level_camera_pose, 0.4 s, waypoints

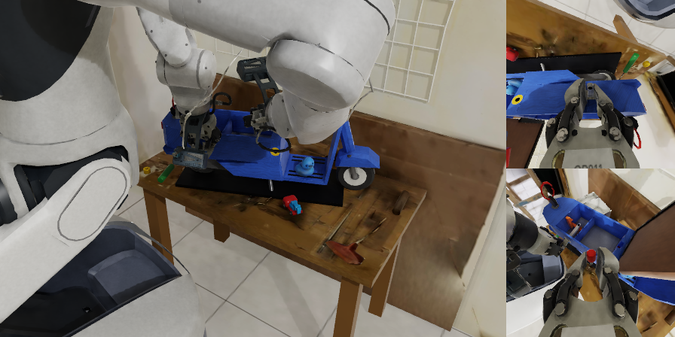R 3 462 898, -35 46 81, 92 0 40, 15. L -114 559 917, 5 96 27, -98 -1 22, 11. Camera 684, 0 55 84, 100 0 0
R501616475465546581592500540015 L471640479505596527402499522011

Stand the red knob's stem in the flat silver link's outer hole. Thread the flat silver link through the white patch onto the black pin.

R501616475465546581592499540000 L471639479503598517402499522000
